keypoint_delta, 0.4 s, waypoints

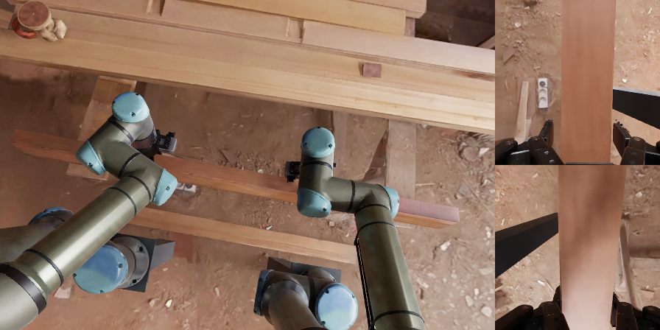R 292 1009 113, 25 94 -26, 18 21 96, 47. L -211 1037 201, 1 97 -24, -18 -23 -96, 68. Camera 1863, 8 98 19, 100 -8 0

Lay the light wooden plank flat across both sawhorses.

R500500500507509539492492461 L500501499510514558488486443
